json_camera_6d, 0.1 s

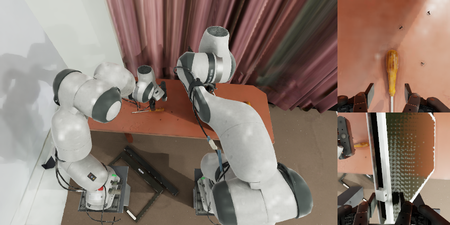R 128 -86 932, -7 48 87, 100 6 5, 42. L -97 -43 1274, 6 48 88, 9 87 -48, 55. Camera 1171, 2 -47 -88
{"right": {"position": [0.128, -0.086, 0.932], "rotation": [0.027, -0.874, 0.485, 0.997, 0.059, 0.051], "gripper": 0.042}, "left": {"position": [-0.097, -0.043, 1.274], "rotation": [0.994, -0.108, -0.011, 0.090, 0.873, -0.479], "gripper": 0.055}}

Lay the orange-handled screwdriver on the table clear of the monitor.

{"right": {"position": [0.131, -0.101, 0.930], "rotation": [0.000, -0.884, 0.467, 0.994, 0.049, 0.093], "gripper": 0.003}, "left": {"position": [-0.083, -0.042, 1.285], "rotation": [0.992, -0.129, -0.011, 0.109, 0.877, -0.468], "gripper": 0.055}}
